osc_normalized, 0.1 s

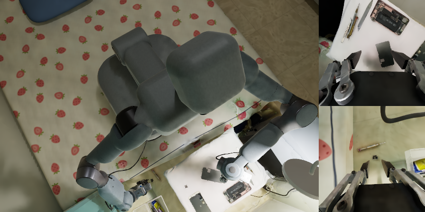R 261 -356 51, 6 45 -89, 99 -13 0, 36. L 413 72 342, 22 13 -97, 49 -87 0, 84. Camera 124 -184 1516, -19 12 -98, 54 84 0

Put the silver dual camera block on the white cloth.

[-0.001, 0.014, -0.052, -0.001, 0.000, 0.024, 0.25, 0.000, 0.000, 0.000, 0.000, 0.000, 0.000, -0.67]
